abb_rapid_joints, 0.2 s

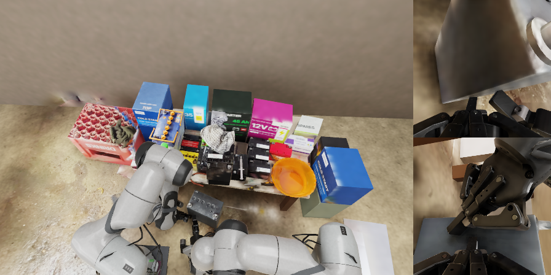R joints 84 89 3 -87 -108 99 90, 274 142 102, 96 22 -17, 19 -5 98, 0. L joints -26 70 9 -130 -134 118 143, 285 168 78, 17 -66 -73, -49 -70 51, 0. Camera -87 36 1490, 55 4 -83, 6 -100 -1
T_ROB_R: MoveAbsJ [83.6,89.3,2.6,-86.6,-108.1,98.9,89.6], vmax, fine, tool0;
T_ROB_R: g_MoveTo 0.1;
T_ROB_L: MoveAbsJ [-25.8,70.1,8.8,-130.2,-133.5,117.9,142.6], vmax, fine, tool0;
T_ROB_L: g_MoveTo 0.0;

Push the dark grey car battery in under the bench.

T_ROB_R: MoveAbsJ [81.4,89.4,1.4,-86.3,-107.6,99.3,90.1], vmax, fine, tool0;
T_ROB_R: g_MoveTo 0.0;
T_ROB_L: MoveAbsJ [-24.8,69.2,8.5,-128.9,-135.8,117.1,142.5], vmax, fine, tool0;
